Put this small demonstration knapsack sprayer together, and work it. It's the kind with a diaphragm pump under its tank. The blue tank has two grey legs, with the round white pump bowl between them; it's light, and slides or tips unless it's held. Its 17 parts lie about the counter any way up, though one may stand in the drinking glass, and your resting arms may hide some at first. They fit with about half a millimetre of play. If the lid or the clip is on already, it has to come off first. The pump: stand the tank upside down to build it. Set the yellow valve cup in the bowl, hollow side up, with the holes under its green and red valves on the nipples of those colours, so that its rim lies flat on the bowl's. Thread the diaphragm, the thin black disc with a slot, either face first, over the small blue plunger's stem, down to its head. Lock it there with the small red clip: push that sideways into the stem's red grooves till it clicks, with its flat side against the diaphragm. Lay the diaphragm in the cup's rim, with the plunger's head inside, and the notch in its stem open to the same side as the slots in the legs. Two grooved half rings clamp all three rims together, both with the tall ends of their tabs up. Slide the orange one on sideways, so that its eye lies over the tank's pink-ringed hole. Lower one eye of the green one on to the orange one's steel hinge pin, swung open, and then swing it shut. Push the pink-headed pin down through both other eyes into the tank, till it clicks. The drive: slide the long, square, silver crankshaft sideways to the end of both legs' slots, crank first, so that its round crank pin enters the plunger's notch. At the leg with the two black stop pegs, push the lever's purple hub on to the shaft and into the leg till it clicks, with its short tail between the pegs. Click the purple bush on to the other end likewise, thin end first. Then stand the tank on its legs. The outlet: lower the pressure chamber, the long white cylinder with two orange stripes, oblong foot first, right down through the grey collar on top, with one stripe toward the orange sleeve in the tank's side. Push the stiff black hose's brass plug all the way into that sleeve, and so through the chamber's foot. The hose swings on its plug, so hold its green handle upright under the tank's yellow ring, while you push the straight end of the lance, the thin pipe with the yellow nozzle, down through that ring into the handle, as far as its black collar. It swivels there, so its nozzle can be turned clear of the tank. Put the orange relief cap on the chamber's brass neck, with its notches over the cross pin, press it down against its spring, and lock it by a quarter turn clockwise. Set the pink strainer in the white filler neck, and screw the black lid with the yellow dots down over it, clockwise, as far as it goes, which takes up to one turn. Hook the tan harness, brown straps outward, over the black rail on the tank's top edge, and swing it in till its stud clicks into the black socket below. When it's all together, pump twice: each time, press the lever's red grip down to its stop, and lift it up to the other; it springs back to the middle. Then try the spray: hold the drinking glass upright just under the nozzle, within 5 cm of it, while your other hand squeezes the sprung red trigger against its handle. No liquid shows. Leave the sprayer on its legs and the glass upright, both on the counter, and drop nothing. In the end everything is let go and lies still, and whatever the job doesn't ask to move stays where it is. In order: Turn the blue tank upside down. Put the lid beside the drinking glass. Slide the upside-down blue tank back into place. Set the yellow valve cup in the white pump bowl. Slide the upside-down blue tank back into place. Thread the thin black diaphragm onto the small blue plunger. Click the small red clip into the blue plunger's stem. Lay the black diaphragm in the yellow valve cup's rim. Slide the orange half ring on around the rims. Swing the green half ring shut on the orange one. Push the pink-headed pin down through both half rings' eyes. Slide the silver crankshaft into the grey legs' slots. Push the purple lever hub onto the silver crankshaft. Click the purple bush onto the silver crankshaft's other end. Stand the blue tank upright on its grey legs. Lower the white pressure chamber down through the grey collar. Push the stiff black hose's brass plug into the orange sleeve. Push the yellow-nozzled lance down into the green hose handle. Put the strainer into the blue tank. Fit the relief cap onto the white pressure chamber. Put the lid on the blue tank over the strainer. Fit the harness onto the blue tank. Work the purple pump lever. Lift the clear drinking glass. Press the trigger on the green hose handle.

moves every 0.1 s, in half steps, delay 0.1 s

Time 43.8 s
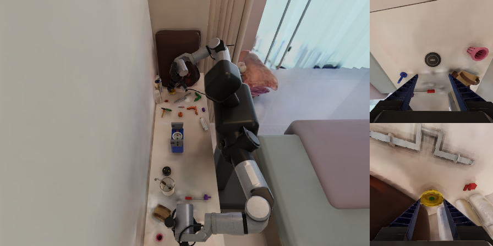C553 R474771538479597515444500417061e552675533 L504766296496599515400496504085e570684288

R508438424513430486490 L498460628548502515500
R515448393514414480490 L498460626548502515500
R516446387516406479490 L500460626548502515500
R515450379510408481490 L500460626548502515500
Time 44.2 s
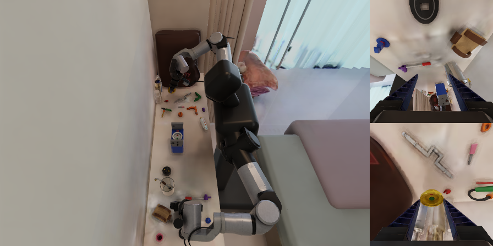C553 R477759521484598515502515401061e550670531 L504758323486586549401484501085e578693289

R513450378505414483490 L502462629548502513500
R518452377503420482490e449602509 L502462629548502513495
R514452374501424486490e428578492 L502462629548502513495
R518454375499424485490 L502460629548502513500
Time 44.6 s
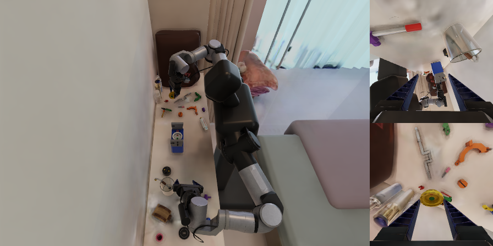C553 R481750497490599510558514420061e541683532 L504750349479562575403475494081e583705292

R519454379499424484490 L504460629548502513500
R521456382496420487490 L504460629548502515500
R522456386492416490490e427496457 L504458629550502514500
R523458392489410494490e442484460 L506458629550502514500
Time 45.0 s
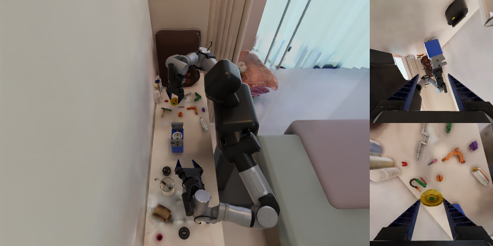C553 R486741473497600503594504466061e525690524 L504741375474530592406469484081e585720298

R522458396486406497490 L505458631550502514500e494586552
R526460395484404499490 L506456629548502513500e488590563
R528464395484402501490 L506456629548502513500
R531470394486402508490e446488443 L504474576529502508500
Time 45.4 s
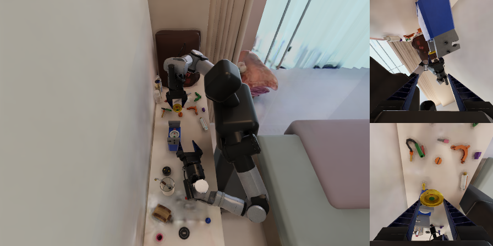C553 R491733451500600490593503535061e513689514 L505733402474494596410466473081e584736308

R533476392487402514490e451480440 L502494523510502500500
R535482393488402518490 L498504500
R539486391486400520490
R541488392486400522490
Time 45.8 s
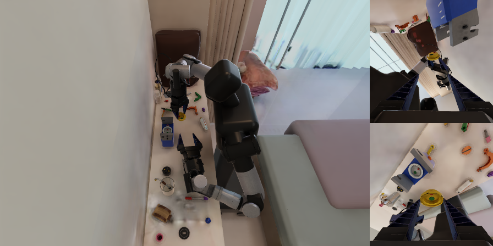C553 R498729429499598480545518587061e503688501 L505732405474489596410467472081e583742314

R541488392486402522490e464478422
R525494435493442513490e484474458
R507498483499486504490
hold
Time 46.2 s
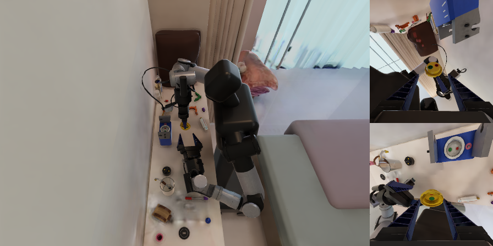C553 R503728415499597474503526596061e497687491 L505732405474489596410467472081e583742314

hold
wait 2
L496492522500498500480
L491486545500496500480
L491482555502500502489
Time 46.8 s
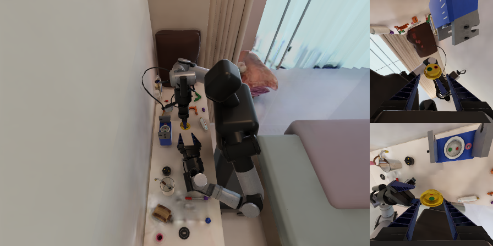C553 R503728415499596474503526596061e497687491 L503731409472490596410467471063e581743314

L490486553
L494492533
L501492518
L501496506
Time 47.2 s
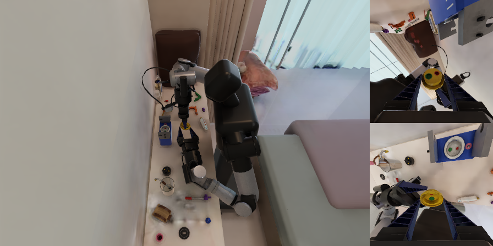C553 R503728415499596474503526596061e497687491 L502730416473490596410467471062e577745316

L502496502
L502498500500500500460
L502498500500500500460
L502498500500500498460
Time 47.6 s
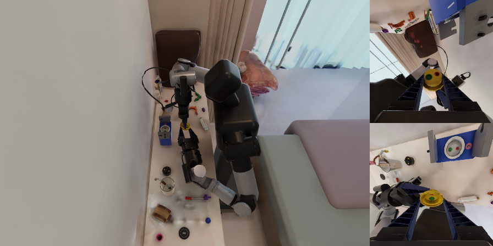C553 R503728415499596474503526596061e497687491 L502730417473490596410466471047e577745316

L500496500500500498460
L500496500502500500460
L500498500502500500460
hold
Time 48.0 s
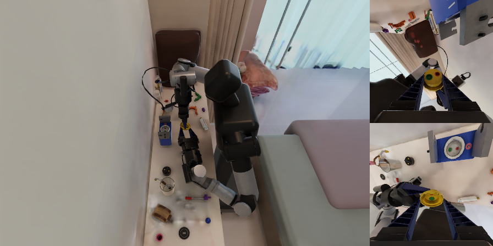C553 R503728415499596474503526596061e497687491 L502730417473489596410467471047e577745316

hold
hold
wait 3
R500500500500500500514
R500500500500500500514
